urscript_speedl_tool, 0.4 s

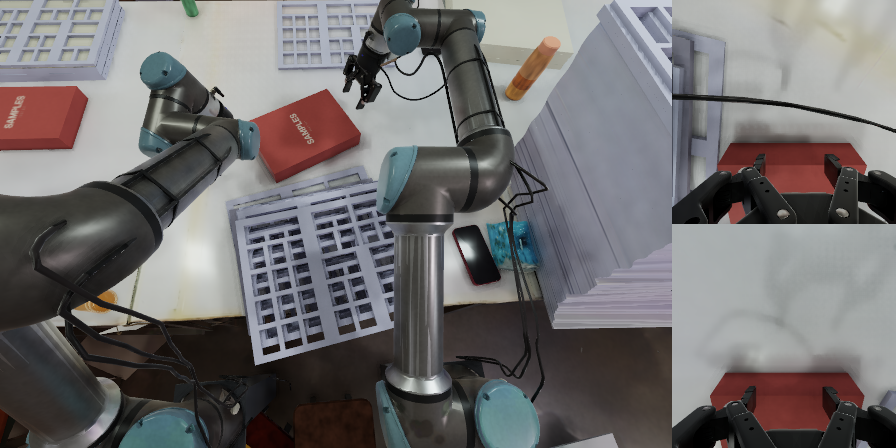R 79 730 720, -30 94 -17, 51 0 -86, 73. L -229 727 537, 28 94 17, -52 0 86, 68. Camera 804, 4 93 38, 100 -4 0

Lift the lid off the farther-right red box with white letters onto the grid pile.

speedl(in_tool([0.020, 0.000, 0.094, 0.00, -0.01, -0.01]), a=5) # right
rq_move(42) # right
speedl(in_tool([0.016, 0.001, 0.098, -0.01, 0.00, -0.02]), a=5) # left
rq_move(56) # left
